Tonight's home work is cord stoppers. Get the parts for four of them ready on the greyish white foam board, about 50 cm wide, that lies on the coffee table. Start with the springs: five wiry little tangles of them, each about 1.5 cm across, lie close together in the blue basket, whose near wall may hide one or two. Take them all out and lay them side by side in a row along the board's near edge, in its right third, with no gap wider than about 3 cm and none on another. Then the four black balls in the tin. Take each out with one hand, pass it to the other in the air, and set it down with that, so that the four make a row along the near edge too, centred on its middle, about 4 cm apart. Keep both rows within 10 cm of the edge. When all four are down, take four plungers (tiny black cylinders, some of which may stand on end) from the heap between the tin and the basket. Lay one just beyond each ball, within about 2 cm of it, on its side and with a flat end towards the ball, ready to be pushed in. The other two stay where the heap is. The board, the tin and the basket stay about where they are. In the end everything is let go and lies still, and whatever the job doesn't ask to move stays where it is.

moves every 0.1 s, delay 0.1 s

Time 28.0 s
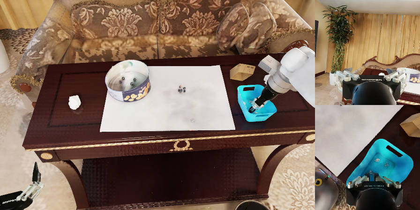C550 R590692403483597517573501568013e591585305 L401656328477495597597492523103e439685169

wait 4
R500486498
R501472497
R504453497
R504445495
R490458496501497500490
R475476496501494500490
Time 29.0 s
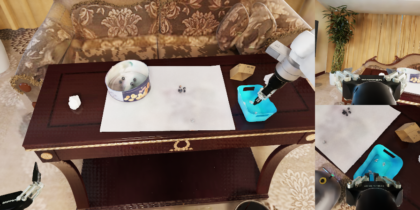C550 R590675401482597517573501569013e590578302 L401656328477495597597492523103e439685169

R470489492499494500490
R468496493499494500490
R466502495500494500490
R463507495500493500490
R476504496500495500490
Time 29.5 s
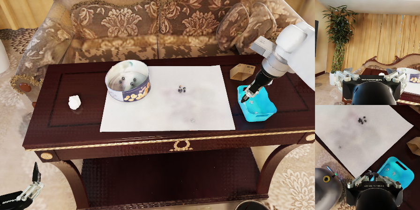C550 R575671398481597515565501576013e585572299 L401656328477495597597492523103e439685169

R477506496500496500490
R472508496500495500490
R463510494499492500490
R477507496500495500490
R478509496500496500490e500503502
